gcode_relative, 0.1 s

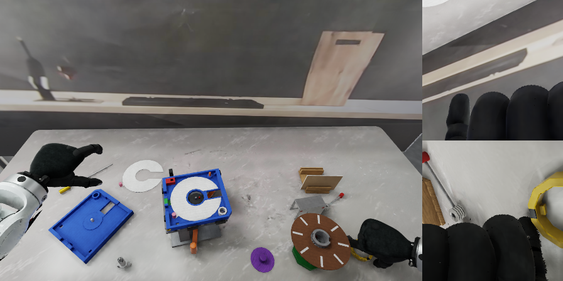R 360 -468 20, 9 -10 -99, -72 -70 1, 64, tips -24 -107 192, -1 -186 201, 2 -129 114, 45 -151 89, 21 -128 75. L 474 315 225, 38 -36 -85, 92 17 34, 69, tips -52 114 210, -45 193 197, -16 130 115, -2 131 104, 11 127 97. Camera 86 -10 711, 72 0 -70, 1 -100 1

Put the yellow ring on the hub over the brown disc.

T1 G91 G1 X-0.7 Y0.0 Z-0.4 A0.2 B0.1 C-0.1 S45.3
T1 M100 (thumb) 3.5 -2.1 -0.2
T1 M100 (index) 3.7 6.5 -2.9
T2 G91 G1 X0.0 Y0.0 Z0.0 A0.0 B0.0 C0.0 S70.5
